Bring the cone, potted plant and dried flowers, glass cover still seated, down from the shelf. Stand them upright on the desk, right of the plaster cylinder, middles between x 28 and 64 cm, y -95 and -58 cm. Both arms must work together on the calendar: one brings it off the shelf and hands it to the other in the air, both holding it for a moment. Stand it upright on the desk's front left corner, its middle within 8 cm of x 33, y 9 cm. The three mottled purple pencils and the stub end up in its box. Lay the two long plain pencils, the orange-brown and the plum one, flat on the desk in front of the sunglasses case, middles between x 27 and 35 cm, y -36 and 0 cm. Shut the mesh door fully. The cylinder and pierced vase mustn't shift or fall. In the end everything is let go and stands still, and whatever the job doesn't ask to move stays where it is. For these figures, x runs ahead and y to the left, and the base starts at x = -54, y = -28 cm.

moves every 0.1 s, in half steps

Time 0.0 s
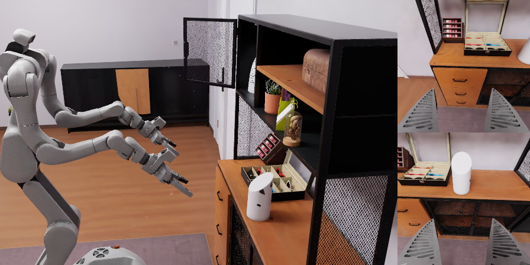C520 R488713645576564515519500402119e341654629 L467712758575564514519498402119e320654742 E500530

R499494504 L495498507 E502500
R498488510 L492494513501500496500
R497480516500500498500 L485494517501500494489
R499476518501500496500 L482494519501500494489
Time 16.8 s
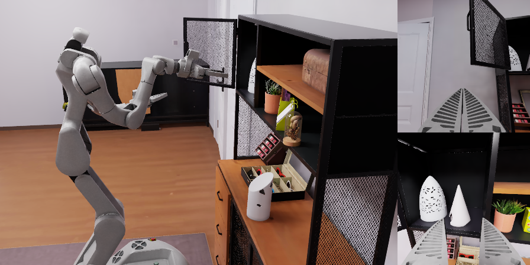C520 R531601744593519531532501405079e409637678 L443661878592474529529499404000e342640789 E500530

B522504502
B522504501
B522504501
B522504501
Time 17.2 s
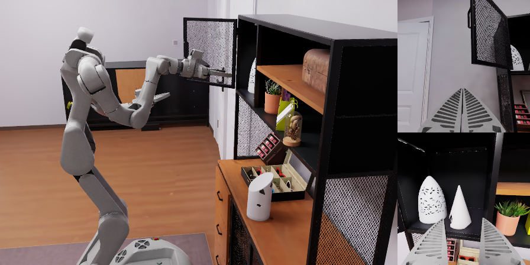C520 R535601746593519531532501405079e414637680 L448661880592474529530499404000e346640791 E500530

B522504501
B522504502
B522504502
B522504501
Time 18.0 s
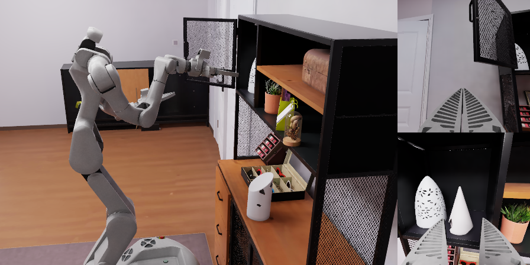C520 R544601750593519532532501405079e423637683 L456661883592474529530499405000e355640794 E500530

B522504501
B522504501
B522504501
B522504502
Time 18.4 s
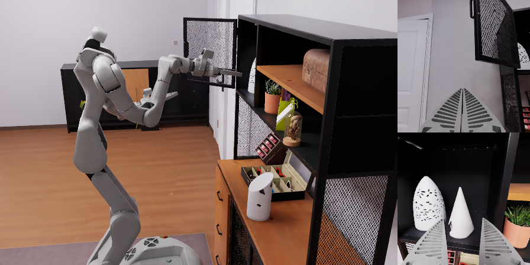C520 R549601752593519532533501405079e428637685 L460661885592474529530499405000e359640796 E500530

B522504502
B522504502
B522504501
B523504501
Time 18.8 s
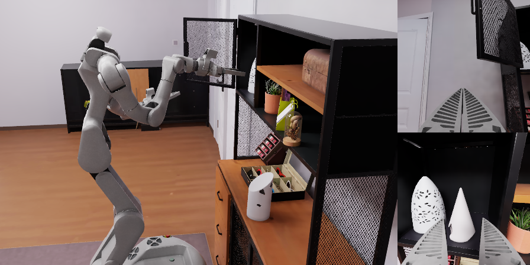C520 R553601754593519532533501406079e433637687 L464661887592474530530499405000e364640797 E500530

B523504501
B523504502
B523504502
B522504501
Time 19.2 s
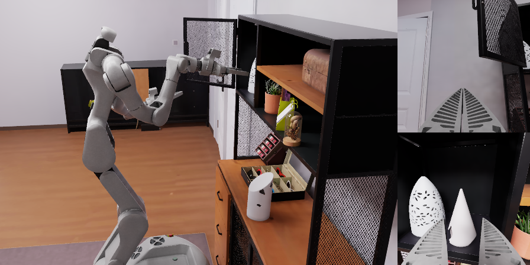C520 R558601756593519533533501406079e437637689 L468661889592474530531499405000e368640799 E500530

B522504501
B522504501
B522504501
B522504502
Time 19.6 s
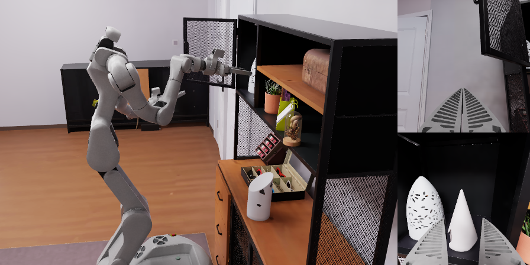C520 R562601758593519533533501406079e442637690 L473661891592474530531499405000e373640800 E500530

B522504502
B522504502
B522504501
B518503501
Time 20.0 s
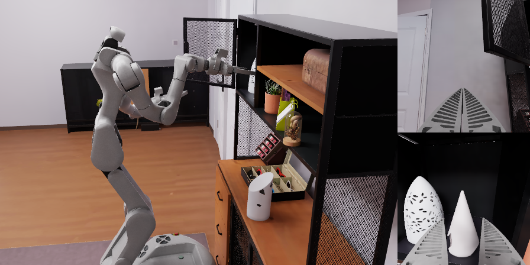C520 R567601760593519533533500406079e446637692 L477661893592474530531499405000e377640802 E500530

B513503501
B508502500
hold
hold
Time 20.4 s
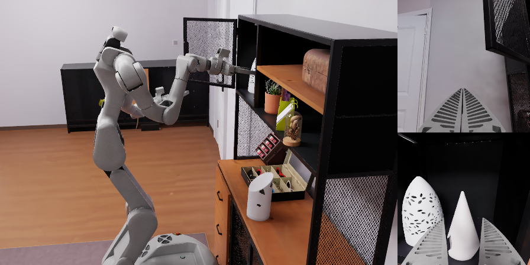C520 R568601761592519533533500406079e448637693 L478661893592474530531499405000e379640803 E500530

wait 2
R507502504
R515504506500500498500
R523502507
R529504507
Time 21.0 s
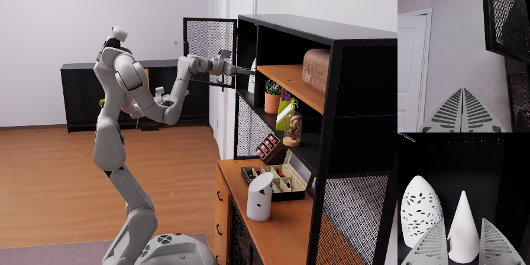C520 R571602763592518533534500406079e450637692 L478661893592474530531499405000e379640803 E500530

R531502507
R531502507
R531502507
R534502506
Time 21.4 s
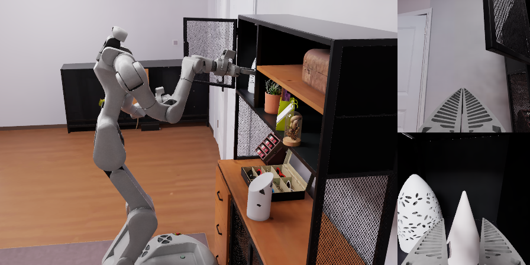C520 R576603765592518533534500406079e453635692 L478661893592474530531499405000e379640803 E500530

R534502506
R532502505
R524500503
R524500503e521496490
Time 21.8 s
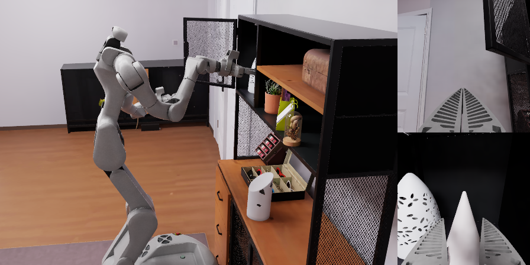C520 R581603766592518533534500406079e456633692 L478661893592474530531499405000e379640803 E500530

R528500504e525496489
R530502505
R525502506
R521502507504500499500
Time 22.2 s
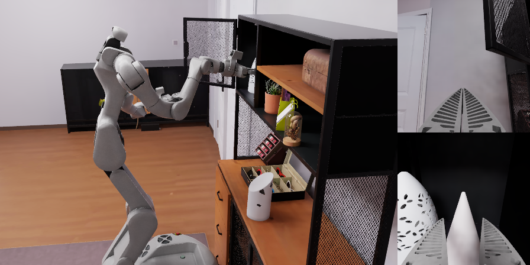C520 R586604768593518533533500406079e460632691 L478661893592474530531499405000e379640803 E500530

R519502506
R519502506
R516500504
R514498501
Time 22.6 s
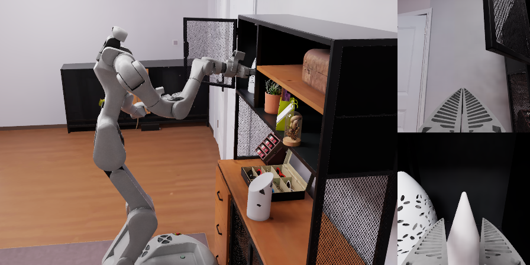C520 R589605769593517533533501406079e461631691 L478661893592474530531499405000e379640803 E500530

R514500501e518494492
R514500501e519494490
R512500501
R507500504
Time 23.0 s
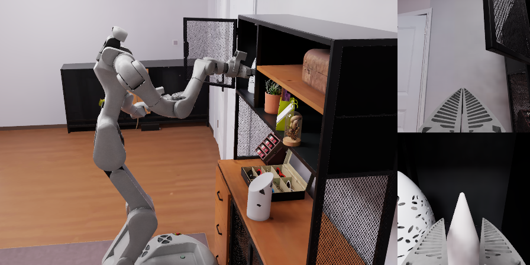C520 R591605769593517532533501406079e463631690 L478661893592474530531499405000e379640803 E500530

R505500505
R501500504500498500460
R499500504500498500460
R499500504500498500460
